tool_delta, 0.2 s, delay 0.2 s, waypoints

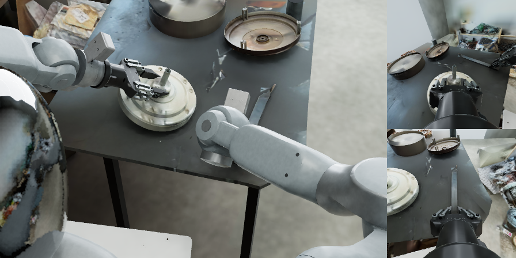R 103 1018 811, 19 83 52, 94 0 -35, 21. L -80 939 939, 68 61 40, 36 19 -91, 46. Camera 1033, 0 76 65, 100 1 0

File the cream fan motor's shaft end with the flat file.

R500499500500500500529 L500501500500500499534
